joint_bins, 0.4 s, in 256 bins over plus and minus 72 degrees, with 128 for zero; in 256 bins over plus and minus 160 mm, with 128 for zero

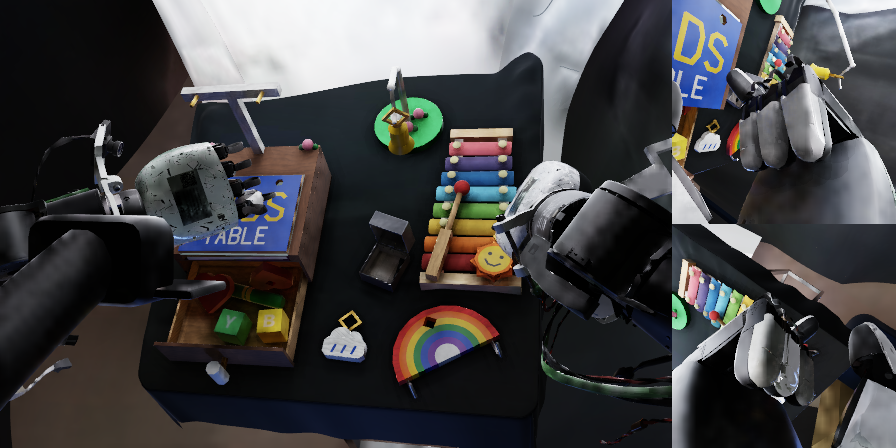R joints -7 -27 28 -29 -43 -64, 320 -266 127, -16 -39 -91, -82 -46 34, 32, tips 12 96 75, 12 39 80, 17 73 10, 36 72 1, 51 71 -11. L joints 34 -40 42 34 -25 80, 413 137 132, 13 -12 -98, 42 -89 16, 39, tips 39 -103 74, 37 -38 77, 22 -73 14, 35 -72 0, 48 -70 -14. Camera -5 -194 724, 53 26 -80, 14 -97 -22

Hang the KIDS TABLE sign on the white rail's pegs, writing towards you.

128 128 128 128 128 128 96 128 128 128 128 128 128 128 128 128 128 128 128 128 128 128 129 114 141 106 123 142 88 128 129 128 128 127 128 128 128 128 128 128 128 128 128 128
